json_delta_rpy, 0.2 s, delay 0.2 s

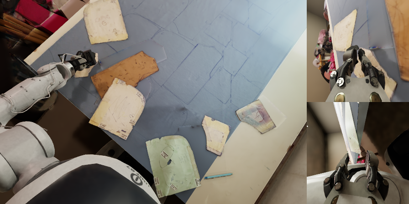R 28 -177 23, 88 28 -38, -36 -11 -93, 50. L 356 560 49, 86 8 -50, -33 -67 -66, 0. Camera 216 22 882, 18 15 -97, 64 -77 0

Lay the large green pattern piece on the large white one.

{"right": {"position": {"x": 14.8, "y": 4.1, "z": 0.4}, "grip": 0.42}}
